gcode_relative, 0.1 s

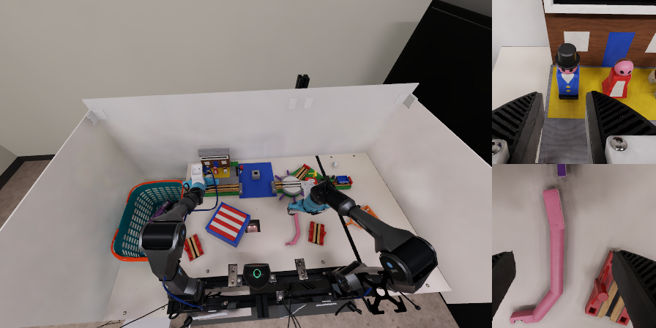R 254 -188 85, 14 3 -99, -2 -100 -3, 77. L 488 264 87, 85 -1 -53, -1 -100 0, 31. Camera -68 77 866, 62 -3 -79, -7 -100 -1

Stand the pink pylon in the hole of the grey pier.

T1 G91 G1 X-0.4 Y1.4 Z-3.6 A-0.2 B1.3 C-0.6 S76.8
T2 G91 G1 X0.0 Y0.0 Z0.0 A0.0 B0.0 C0.0 S31.7
